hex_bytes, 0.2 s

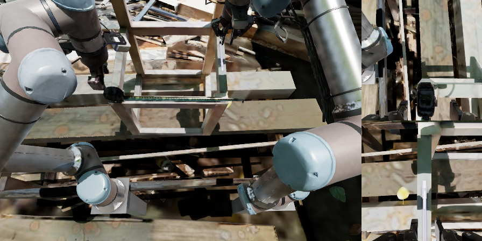R 161 525 618, -1 99 13, -100 -1 1, 25. L -258 513 429, -15 98 12, 1 -12 99, 58. Camera 1768, -2 88 47, 100 2 0

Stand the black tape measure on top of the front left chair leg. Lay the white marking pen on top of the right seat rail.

done
